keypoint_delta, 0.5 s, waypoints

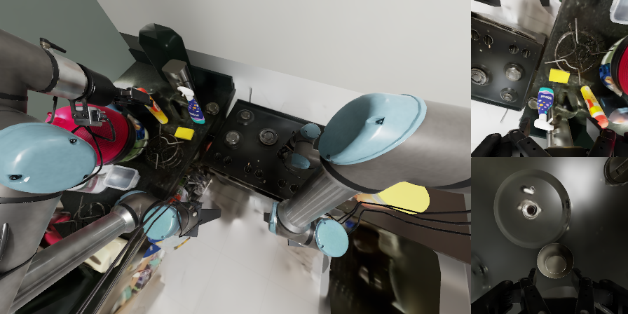R 292 812 358, -5 99 15, -90 2 -44, 58. L -336 330 327, 4 87 48, -100 1 7, 87. Camera 855, -4 93 37, 100 4 0

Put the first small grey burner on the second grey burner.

R498530498505500502497500498 L500500500496500500504500500
